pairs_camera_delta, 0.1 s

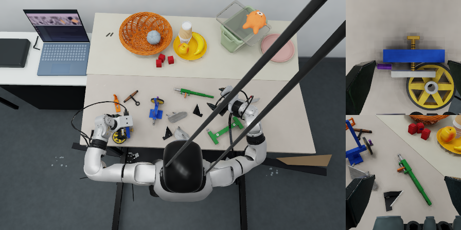R 181 -78 925, -66 -40 64, 65 -73 21, 82. L -230 66 1033, 32 23 92, 17 94 -30, 81. Camera 1046, 1 -31 -95

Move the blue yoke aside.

R: position x=+0 y=+0 z=+0 | L: position x=-1 y=+4 z=+3 rotation rx=-2.2 ry=+0.0 rz=+0.0 grip=+1
